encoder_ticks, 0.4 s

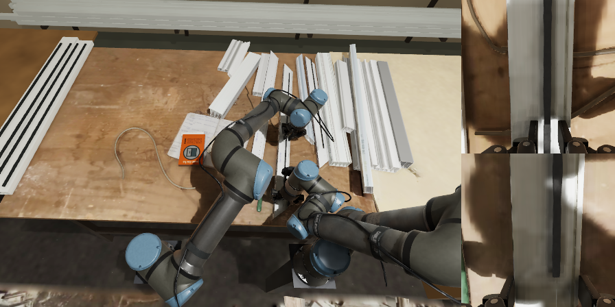R joints -44 -73 -156 -37 95 54, 254 -205 19, 1 9 -100, -14 -99 -9, 62. L joints -127 -153 -35 -90 101 -31, 611 -267 32, 2 22 -98, -13 -97 -22, 22. Camera -153 30 1058, 54 0 -84, 2 -100 1
1547,1219,268,1630,3124,2662,62,598,304,1651,1024,3196,1698,22

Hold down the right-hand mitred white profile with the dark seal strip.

1547,1219,268,1630,3124,2662,21,600,304,1646,1029,3196,1700,22
